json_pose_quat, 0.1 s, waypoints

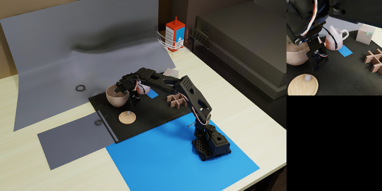R 276 240 72, 52 43 -74, 63 -77 0, 9. Camera -517 393 758, 71 -23 -66, -31 -95 0
{"arm": {"position": [0.276, 0.240, 0.072], "rotation": [0.122, -0.879, -0.313, -0.339], "gripper": 0.009}}

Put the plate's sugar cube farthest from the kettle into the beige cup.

{"arm": {"position": [0.278, 0.245, 0.066], "gripper": 0.000}}
